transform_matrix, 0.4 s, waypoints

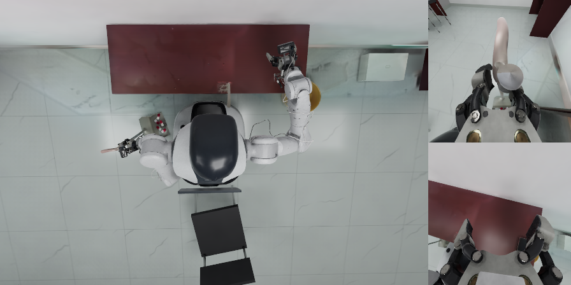R 457 -343 304, 78 22 -59, 27 -96 0, 120. L -104 593 -42, -20 93 -31, 98 21 0, 29. Camera 255 -1 1512, -21 -2 -98, -1 -100 2
right matrix: 0.565 0.266 0.781 0.457 0.154 -0.964 0.217 -0.343 0.810 -0.002 -0.586 0.304; gripper: 0.120
left matrix: -0.065 0.977 -0.203 -0.104 0.301 0.213 0.930 0.593 0.952 -0.001 -0.308 -0.042; gripper: 0.029

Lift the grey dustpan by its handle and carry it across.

left matrix: -0.066 0.977 -0.203 -0.103 0.300 0.213 0.930 0.594 0.952 0.000 -0.308 -0.041; gripper: 0.017
